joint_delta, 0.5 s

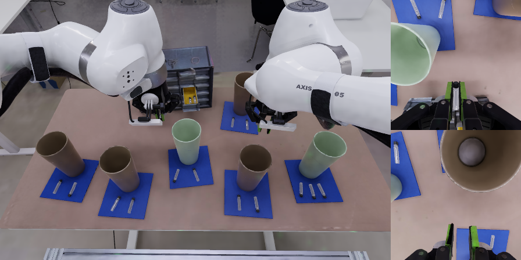R joints 8 -15 20 -131 6 116 -143, 408 -186 176, -2 0 -100, 19 98 0, 23. L joints -33 -7 0 -123 4 121 144, 452 121 183, 9 0 -100, -3 100 0, 8. Camera -2 1 717, 60 2 -80, 0 -100 -2

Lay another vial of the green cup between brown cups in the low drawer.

R505276448243551524489501 L499688498729509455459492
